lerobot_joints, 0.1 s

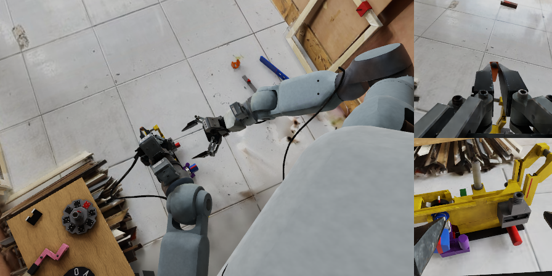R joints -56 37 -27 73 36 27 -25, 378 -184 115, 49 75 -45, 84 -54 1, 101. L joints 57 -77 27 -100 -33 15 -42, 469 -109 272, 85 -32 -42, -29 -95 13, 8. Camera 124 44 1181, 19 -26 -95, -80 -60 0
{"right_j1.pos": -56.3, "right_j2.pos": 36.9, "right_j3.pos": -26.9, "right_j4.pos": 72.9, "right_j5.pos": 36.2, "right_j6.pos": 26.9, "right_j7.pos": -24.5, "right_grip.pos": 99, "left_j1.pos": 57.3, "left_j2.pos": -76.6, "left_j3.pos": 27.0, "left_j4.pos": -99.8, "left_j5.pos": -33.1, "left_j6.pos": 15.0, "left_j7.pos": -41.7, "left_grip.pos": 8}

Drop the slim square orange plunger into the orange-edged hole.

{"right_j1.pos": -56.3, "right_j2.pos": 36.9, "right_j3.pos": -26.9, "right_j4.pos": 72.9, "right_j5.pos": 36.2, "right_j6.pos": 26.9, "right_j7.pos": -24.5, "right_grip.pos": 100, "left_j1.pos": 53.8, "left_j2.pos": -75.6, "left_j3.pos": 32.6, "left_j4.pos": -100.7, "left_j5.pos": -41.4, "left_j6.pos": 21.1, "left_j7.pos": -49.0, "left_grip.pos": 0}
